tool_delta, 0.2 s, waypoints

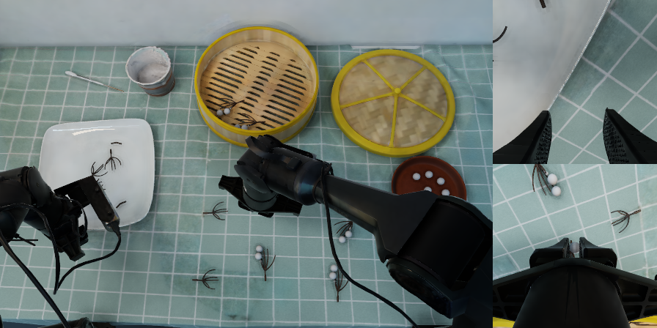R -1 790 243, -2 100 2, -93 -3 36, 13. L -331 784 197, -1 100 0, 55 1 -84, 36. Camera 855, -3 92 38, 100 3 0

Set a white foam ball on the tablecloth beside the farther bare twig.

R539556512502501501495 L500500500500500500501
